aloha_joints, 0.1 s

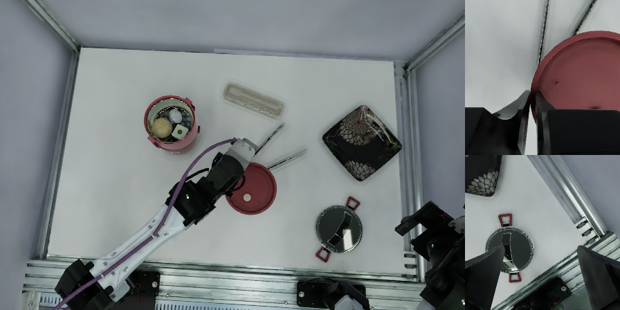R joints -36 61 71 -62 0 0, 200 -449 256, 51 -37 -78, -58 -81 1, 89. L joints -45 100 79 -30 -7 -9, 329 12 150, 54 -35 -77, -54 -84 1, 9. Camera 197 -1 1009, 21 1 -98, 6 -100 0
[-0.777, 1.746, 1.371, -0.530, -0.123, -0.164, 0.09, -0.630, 1.064, 1.242, -1.080, 0.003, -0.002, 0.99]

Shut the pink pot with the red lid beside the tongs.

[-0.641, 1.683, 1.536, -0.725, -0.061, -0.074, 0.00, -0.630, 1.064, 1.242, -1.080, 0.003, -0.002, 1.00]
